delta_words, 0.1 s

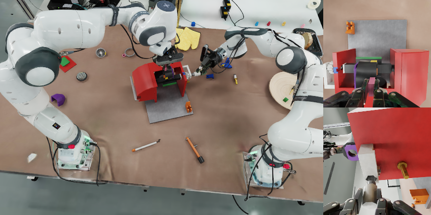R 223 941 695, -72 -5 -69, 0 100 -7, 24. L 27 820 644, 2 100 1, -97 2 -24, 10. Camera 1110, 1 90 44, 100 -1 0

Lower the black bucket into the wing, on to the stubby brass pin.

R left 12 up 1 near 2 tipnear 1 close 24 L right 3 down 1 tipleft 1 close 10
